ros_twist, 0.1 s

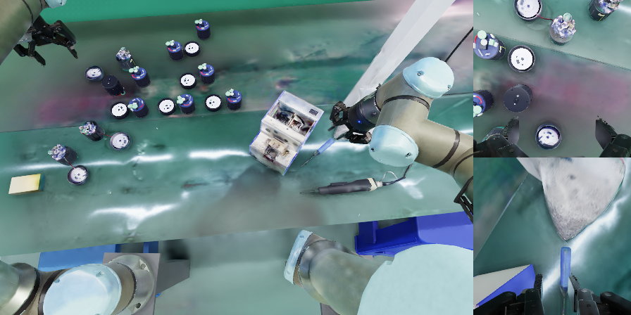R 426 -298 109, 16 14 -98, -74 -64 -21, 32. L 620 534 200, 0 0 -100, -34 94 0, 87. Camera 82 -2 764, 37 1 -93, 1 -100 -1

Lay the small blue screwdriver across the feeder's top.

right_twist: {linear: {x: -0.028, y: -0.006, z: -0.057}, angular: {x: -0.02, y: 0.01, z: 0.01}}
right_gripper: {position: 0.032}
left_twist: {linear: {x: 0.000, y: 0.000, z: 0.000}, angular: {x: 0.00, y: 0.00, z: 0.00}}
left_gripper: {position: 0.088}
